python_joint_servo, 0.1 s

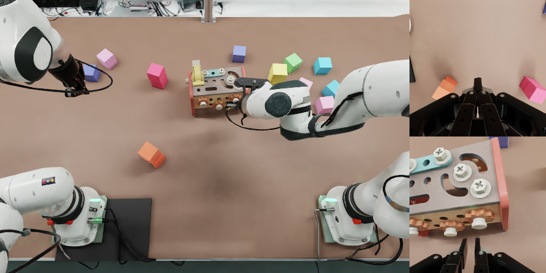R joints 54 7 -9 -140 -61 170 104, 376 -100 147, 45 21 -87, 5 -98 -20, 15. L joints 14 -44 -26 -145 -18 104 -92, 330 422 341, 0 0 -100, 100 1 0, 1. Camera -87 27 1040, 35 0 -94, 0 -100 0
right.servo_j([0.950, 0.119, -0.161, -2.446, -1.063, 2.964, 1.818])
right.gripper.move(0.015)
left.servo_j([0.237, -0.767, -0.458, -2.535, -0.310, 1.819, -1.610])
left.gripper.move(0.001)

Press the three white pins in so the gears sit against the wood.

right.servo_j([1.045, 0.024, -0.054, -2.403, -0.924, 2.677, 1.738])
right.gripper.move(0.055)
left.gripper.move(0.000)
